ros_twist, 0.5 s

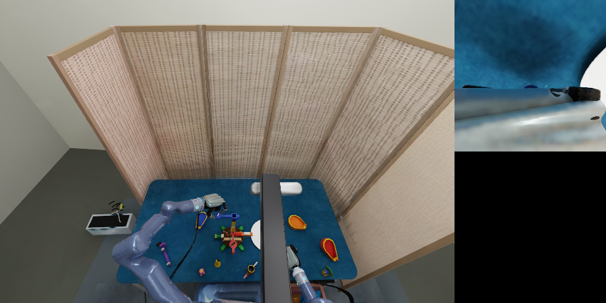R 337 -286 41, 33 -37 -87, 74 67 0, 21, tips -33 85 129, -31 129 131, -28 83 92, -42 84 79, -72 97 93. L 417 148 337, -46 -24 -86, 65 -75 -14, 36, tips 18 77 125, 15 136 127, 15 85 84, 29 85 71, 58 99 87. Camera -56 73 1302, 70 4 -72, 5 -100 0

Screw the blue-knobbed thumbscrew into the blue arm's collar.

right_twist: {linear: {x: 0.000, y: 0.000, z: 0.000}, angular: {x: 0.00, y: 0.00, z: 0.00}}
right_gripper: {position: 0.000}
right_thumb: {thumb_x: 0.000, thumb_y: 0.000, thumb_z: 0.000}
right_index: {index_x: 0.000, index_y: 0.000, index_z: 0.000}
right_middle: {middle_x: 0.000, middle_y: 0.000, middle_z: 0.000}
right_ring: {ring_x: 0.000, ring_y: 0.000, ring_z: 0.000}
right_little: {little_x: 0.000, little_y: 0.000, little_z: 0.000}
left_twist: {linear: {x: 0.002, y: 0.001, z: -0.025}, angular: {x: 0.00, y: 0.00, z: 0.00}}
left_gripper: {position: 0.000}
left_thumb: {thumb_x: 0.000, thumb_y: 0.002, thumb_z: -0.001}
left_index: {index_x: 0.000, index_y: 0.000, index_z: 0.000}
left_middle: {middle_x: 0.000, middle_y: 0.000, middle_z: 0.000}
left_ring: {ring_x: 0.000, ring_y: 0.000, ring_z: 0.000}
left_little: {little_x: 0.000, little_y: 0.000, little_z: 0.000}
